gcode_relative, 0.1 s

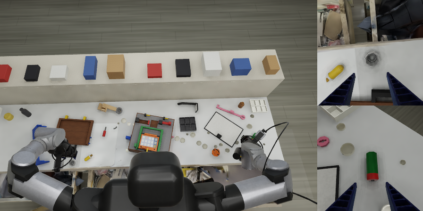R 339 -617 53, 50 -50 -71, -71 -71 0, 49. L 271 467 70, -25 1 -97, 6 100 0, 55. Camera -1 -26 1341, 42 -2 -91, -4 -100 1

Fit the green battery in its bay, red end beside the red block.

T1 G91 G1 X1.5 Y-2.5 Z-1.1 A0.0 B0.0 C0.0 S49.1
T2 G91 G1 X0.0 Y0.0 Z0.0 A0.0 B0.0 C0.0 S56.0
